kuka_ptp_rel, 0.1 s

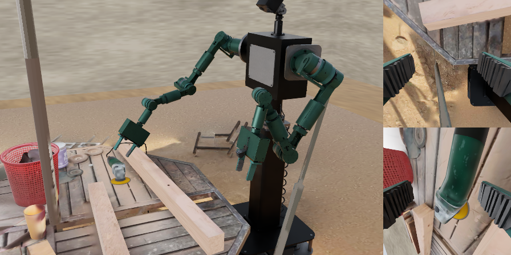R joints -55 79 83 -46 16 40 88, 708 -245 120, 64 17 -75, -73 -18 -66, 80. L joints 58 84 -91 -121 -3 140 -13, 351 466 271, 23 2 -97, -2 -100 -2, 80. Camera 984 1618 929, -32 -88 -34, -94 34 0

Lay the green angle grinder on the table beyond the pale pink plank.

R: PTP_REL {A1 -1.12, A2 -1.01, A3 -0.11, A4 -5.86, A5 0.00, A6 4.54, A7 1.41}
R: GRIP(80.0)
